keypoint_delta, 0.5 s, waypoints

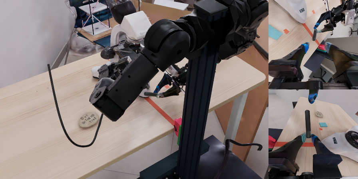R 90 881 1007, -82 35 -45, -53 -17 83, 15. L 29 810 947, 54 71 45, 83 -54 -14, 49. Camera 953, 0 65 76, 100 0 0

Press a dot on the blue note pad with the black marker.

R503514492482464509499468484 L500500500496503501503498499
